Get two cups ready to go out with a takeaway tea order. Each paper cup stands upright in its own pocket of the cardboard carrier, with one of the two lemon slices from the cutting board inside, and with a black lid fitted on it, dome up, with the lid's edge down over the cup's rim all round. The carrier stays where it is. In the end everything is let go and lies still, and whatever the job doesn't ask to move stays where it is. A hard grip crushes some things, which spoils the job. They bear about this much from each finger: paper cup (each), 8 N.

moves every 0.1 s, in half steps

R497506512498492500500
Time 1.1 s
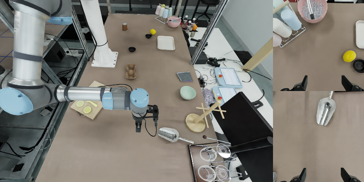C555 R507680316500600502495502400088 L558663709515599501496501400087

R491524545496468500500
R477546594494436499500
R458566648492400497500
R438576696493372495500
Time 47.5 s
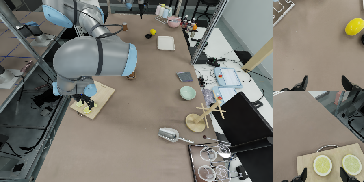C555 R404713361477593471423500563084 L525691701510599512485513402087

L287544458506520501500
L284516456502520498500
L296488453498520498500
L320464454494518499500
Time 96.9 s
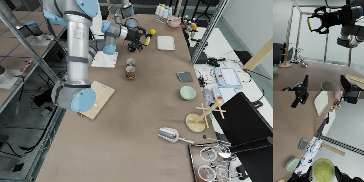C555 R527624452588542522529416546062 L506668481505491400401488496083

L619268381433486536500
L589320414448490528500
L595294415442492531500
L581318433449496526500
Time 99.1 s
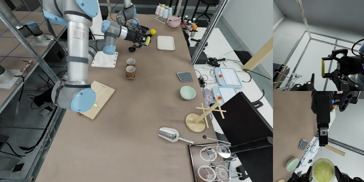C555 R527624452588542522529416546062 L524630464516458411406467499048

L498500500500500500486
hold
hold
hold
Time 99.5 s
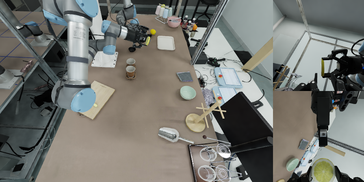C555 R527624452588542522529416546062 L524630464516458411406467499039

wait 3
L504492480
L511472445
L515462427
L514466433
L512472453
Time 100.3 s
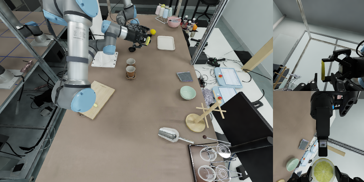C555 R527624452588542522529416546062 L525627458516458411406467499039

L509482473
L506490487
L505494493
L504496497
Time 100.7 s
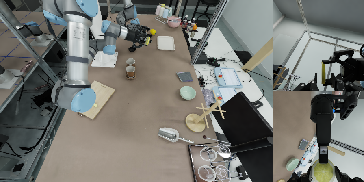C555 R527624452588542522529416546062 L525626455516458411406467499039

L504496498
hold
hold
hold
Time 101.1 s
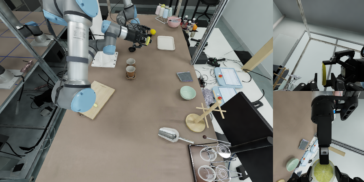C555 R527624452588542522529416546062 L526625455516458411406467499039

hold
hold
L498502500500500500461
L498502502500500500461
L498502502500500500461
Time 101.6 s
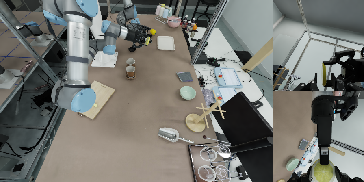C555 R527624452588542522529416546062 L526625455516458411406467499032

hold
L498502502500500500475
L498502500500500500490
L498502500500500500491
L498502500500500500491
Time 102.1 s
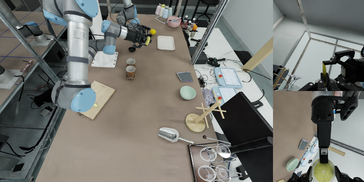C555 R527624452588542522529416545062 L526625455516458411406467499009

R500500500500500500514
R500500500500500500513
R500500500500500500513
R500500498500500500513
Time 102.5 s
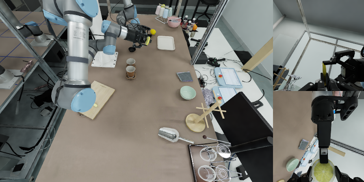C555 R527624452588542522529416546068 L526625455516458411406467499009

R500500498500500500512
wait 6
R480500502496498502500
R437498503488496503500
R399488504479492504500
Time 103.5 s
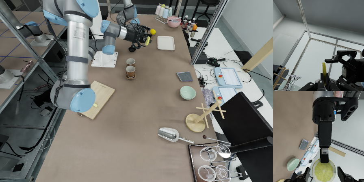C555 R524625452587543522529417547074 L525625455516458411406467499009

R391482503477492503500
R415482504484492502500
R445484501488494501500
R469488502494496499500
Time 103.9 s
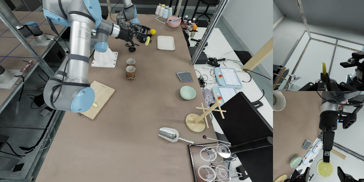C555 R514623452586546521529421554074 L525626455516458411406467499009

R486492500
R492496501
R496498500
hold
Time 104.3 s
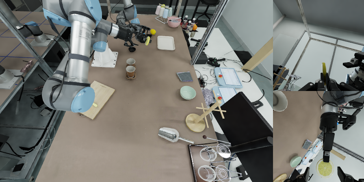C555 R512623452586546521528422555074 L525625455516458411406467499009

hold
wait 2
R495512505498498504500
R474550515493492511500
R438606527483482520500
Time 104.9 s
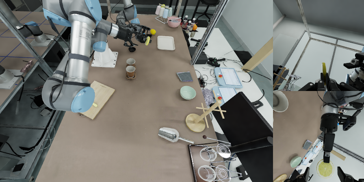C555 R511624453585547522528422556074 L525625455516458411406467499009

R389672537470468533500
R332736538458454545500
R352700528463460538500
R303732516456448545500
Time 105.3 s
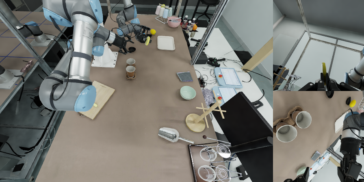C555 R496647457573563526530436570074 L525625455516458411406467499009

R346672506468460534500
R290706487459446543500
R335656484468458534500
R270692454457442543500
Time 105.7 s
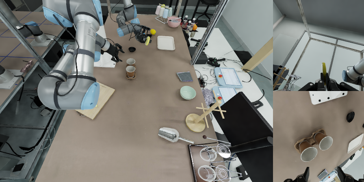C555 R474669457557577528524452584074 L525625455516458411406467499009

R318646458466454534500
R254676420457436543500
R307632430466450532500
R252650383457432541500
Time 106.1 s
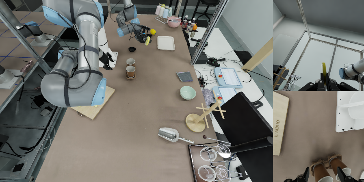C555 R449688451537589526509469595074 L525625455516458411406467499009

R310610403466446532500
R266620351457428539500
R321588378468444530500
R289592326459428537500
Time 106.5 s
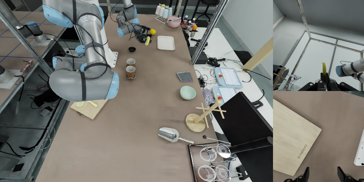C555 R423702436517597518488484598074 L525625455516458411406467499009

R344566360470444529500
R325564314464430534500
R326556276459418535500
R363542312468432528500
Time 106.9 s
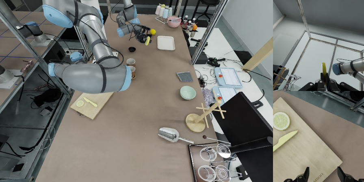C555 R402710416500600506462494592074 L525625455516458411406467499009

R376532290466426530500
R401522289468426528500
R420516291470426529500
R442510310473434525500
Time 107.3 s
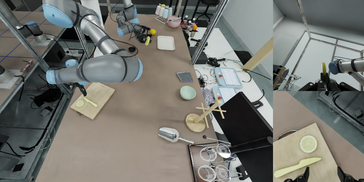C555 R388713391488599491436499577074 L525625455516458411406467499009

R465506353480448518500
R482502401486466512500
R493502441491480507500
R498502468496488503500
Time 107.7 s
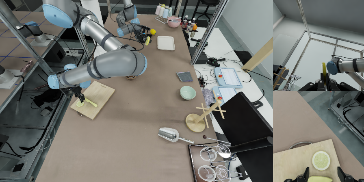C555 R385714378485597482424500565074 L525625455516458411406467499009

R500502484498494502500
R499502490
R501502494
R500500496
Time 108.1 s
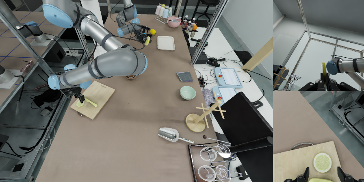C555 R385714376484597482423500564074 L525625455516458411406467499009

hold
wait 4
L502496498498498500491
L510484497492496499491
L521464494486490498491
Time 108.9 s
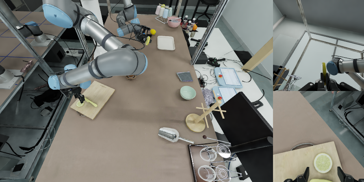C555 R385714376484597481423500563074 L526625455516457411406467499009

L535440490476482497491
L550416490466474496491
L563394494458466497491
L574378501450458500491
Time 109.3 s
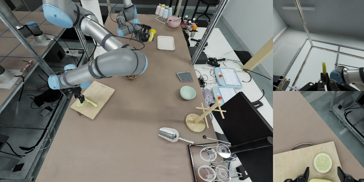C555 R385714376484597481423500564074 L532616454524446419405468493009

L585368510441452503491
L594364523437446508491
L602366537432444516491
L607378549429442524491
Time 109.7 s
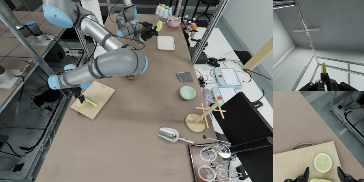C555 R385714376484597481423500564074 L543599457540429443409463482009

L610394560427442534491
L609418564428442542491
L607446563429446552491
L604474557430452560491
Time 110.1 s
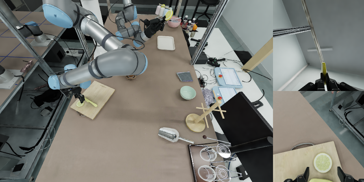C555 R385714376484597481423500564074 L557588464562425478422443475009

L597504546434460567491
L587530529437468573491
L578550507442478578491
L565566482446488580491
